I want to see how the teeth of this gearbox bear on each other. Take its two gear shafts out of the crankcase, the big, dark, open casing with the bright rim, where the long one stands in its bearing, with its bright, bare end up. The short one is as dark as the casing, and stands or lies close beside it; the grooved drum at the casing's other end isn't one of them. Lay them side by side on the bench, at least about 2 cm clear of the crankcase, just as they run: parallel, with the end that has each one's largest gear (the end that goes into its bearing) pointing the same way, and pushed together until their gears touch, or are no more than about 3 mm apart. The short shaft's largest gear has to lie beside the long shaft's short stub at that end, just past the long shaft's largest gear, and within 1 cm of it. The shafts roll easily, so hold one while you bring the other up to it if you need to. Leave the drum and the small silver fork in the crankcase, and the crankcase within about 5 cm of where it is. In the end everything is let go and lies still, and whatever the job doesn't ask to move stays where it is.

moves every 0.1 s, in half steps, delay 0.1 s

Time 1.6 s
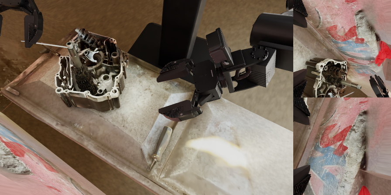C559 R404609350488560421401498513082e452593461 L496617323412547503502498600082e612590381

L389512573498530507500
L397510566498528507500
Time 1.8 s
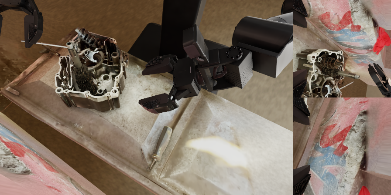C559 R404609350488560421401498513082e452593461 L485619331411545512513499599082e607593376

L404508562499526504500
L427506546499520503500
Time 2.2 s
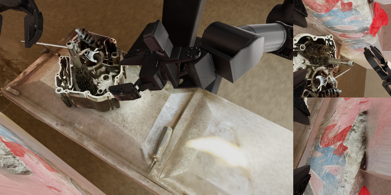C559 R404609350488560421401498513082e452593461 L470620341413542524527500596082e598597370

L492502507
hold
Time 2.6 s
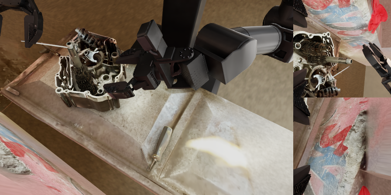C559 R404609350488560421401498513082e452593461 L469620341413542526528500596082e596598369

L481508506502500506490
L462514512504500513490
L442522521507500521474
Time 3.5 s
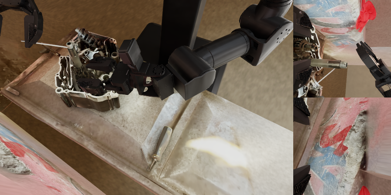C559 R404609350488560421401498513082e452593461 L446628348406521527527500596047e581602373

L482504508
L490502503500500500460
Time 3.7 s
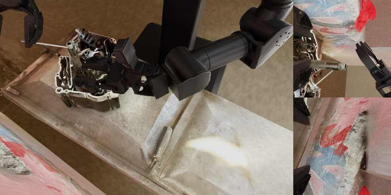C559 R404609350488560421401498513082e452593461 L445628349406521528528500596047e580602371

L496498501501500502460
L500500500500500500463
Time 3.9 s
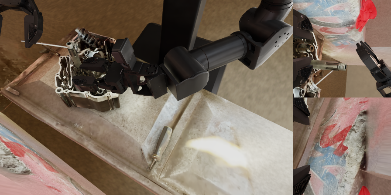C559 R404609350488560421401498513082e452593461 L444628349406521528528500596018e580602370

L499500498500500500482
L499500498500500500483
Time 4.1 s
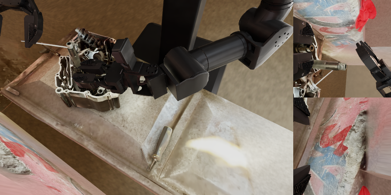C559 R404609350488560421401498513082e452593461 L444628349406521528528500596018e580602370

L499500498500500500483
L499500498500500500483
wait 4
L500490500
L500482500
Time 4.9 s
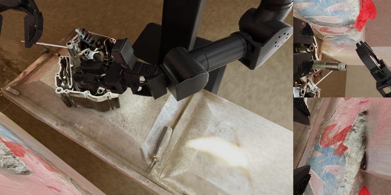C559 R404609350488560421401498513082e452593461 L444628349406521528528499596018e580602370

L500464500
L498446501e515494482
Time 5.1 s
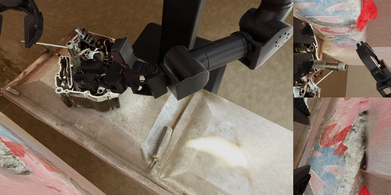C559 R404609350488560421401498513082e452593461 L445628349407523528528498596018e581602370

L497422499498500507490e517494476
L497410499498502507490
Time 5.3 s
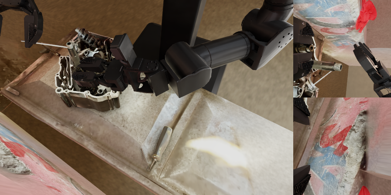C559 R404609350488560421401498513082e452593461 L445623348407523527528498596018e582601368

L496390499497502505490
L495378497497500505490
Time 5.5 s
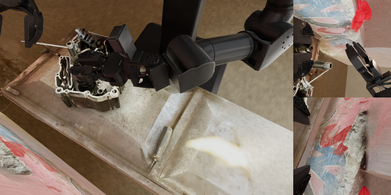C559 R404609350488560421401498513082e452593461 L445615348407524528528498596018e583601366

L503386497497500509490
L512406498499500509490
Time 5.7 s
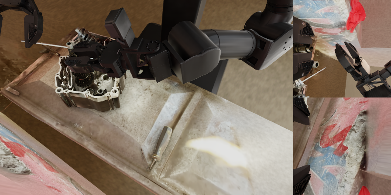C559 R404609350488560421401498513082e452593461 L445604348406523527528499596018e582601365

L524444497e520492483
L529464497e530492488
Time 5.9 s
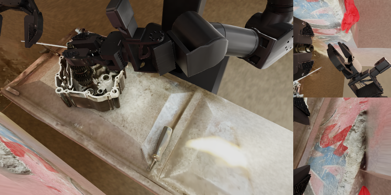C559 R404609350488560421401498513082e452593461 L448600348406522527528498596018e584600364

L518480496
L504478501
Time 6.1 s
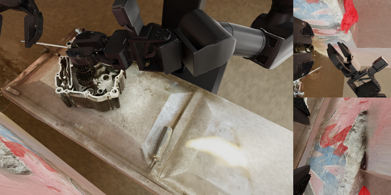C559 R404609350488560421401498513082e452593461 L450600347406523527527499596018e586599363

L497478505
L497478505
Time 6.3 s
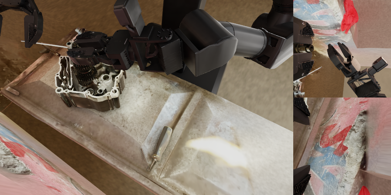C559 R404609350488560421401498513082e452593461 L450600347406523527527499596018e586599363

L499480504
L499480504
L499486503
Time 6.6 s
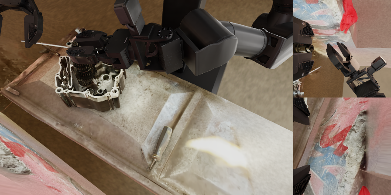C559 R404609350488560421401498513082e452593461 L450598347406521527528499596018e587599363

L499492503
L499494503
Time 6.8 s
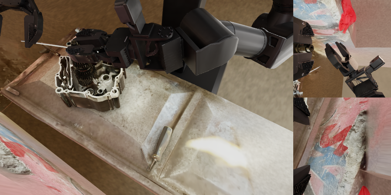C559 R404609350488560421401498513082e452593461 L450598347406521527528499596018e587599363

L498496501
L500498500
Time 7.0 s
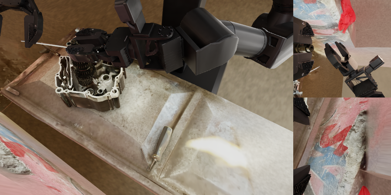C559 R404609350488560421401498513082e452593461 L450597347406521527528500596018e586599363

hold
hold
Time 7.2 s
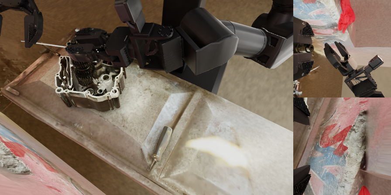C559 R404609350488560421401498513082e452593461 L450597347406521527528500596018e587599363

L528500489
L556500478
L592504460
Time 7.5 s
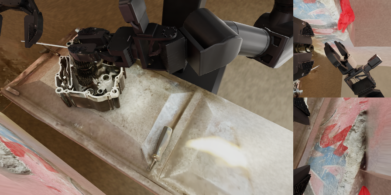C559 R404609350488560421401498513082e452593461 L455597346406520528528500596018e592598364

L615504453
L626506447
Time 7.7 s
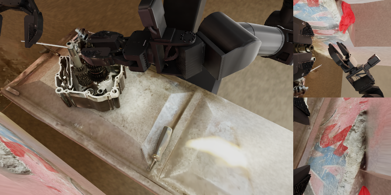C559 R404609350488560421401498513082e452593461 L467596342406520528529500596018e600595365

L626508447
L627514449499498496490
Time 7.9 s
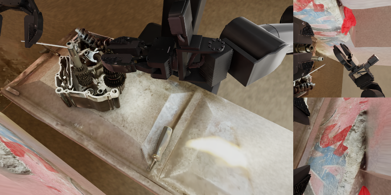C559 R404609350488560421401498513082e452593461 L479596337406519528529500596018e610590367

L627522449498496494490
L627532451499492490490e561456546
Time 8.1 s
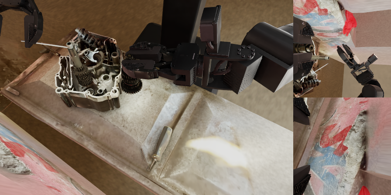C559 R404609350488560421401498513082e452593461 L492597332406520528528501596018e617585370

L626538456501492489490e549460549
L627542457501490489490
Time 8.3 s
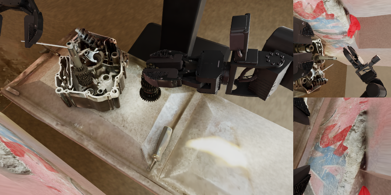C559 R404609350488560421401498513082e452593461 L505600328406523526526500596018e622581375

L627546457499490490490
L628546459501490489490
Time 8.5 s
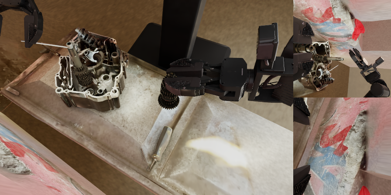C559 R404609350488560421401498513082e452593461 L517604324406526523524501597018e626577379

L626544460500490487490
L626542460499490490490
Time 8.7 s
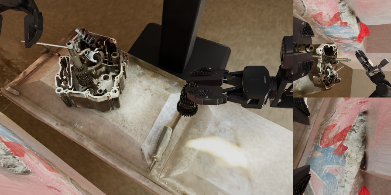C559 R404609350488560421401498513082e452593461 L530608321407530520521500598018e628574383

L627542457501490489490
L627544457501490489490
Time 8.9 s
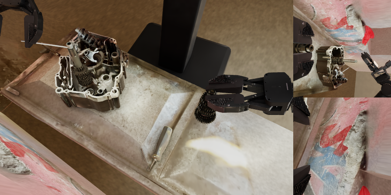C559 R404609350488560421401498513082e452593461 L543612317407533518519500598018e630573384

L625540458499490490490
L625540458499490490490
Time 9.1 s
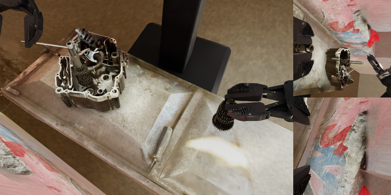C559 R404609350488560421401498513082e452593461 L555616313408536515516500599018e630572384

L625540458501490489490
L595542463500492485490
